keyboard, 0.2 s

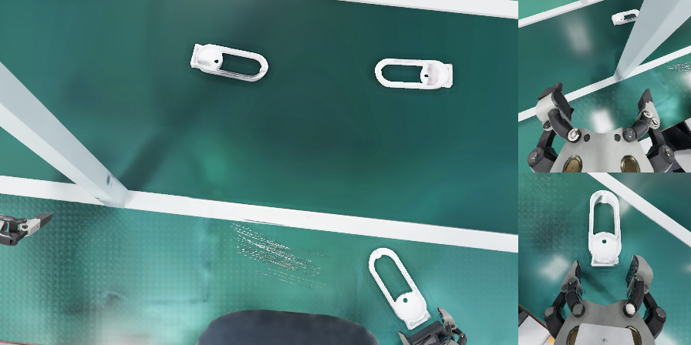R 323 1290 1, -34 57 75, 86 -13 49, 86. L -413 1061 213, 38 61 70, 88 -1 -47, 121. Camera 1312, 0 97 23, 100 0 0

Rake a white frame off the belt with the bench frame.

R> s1 x5
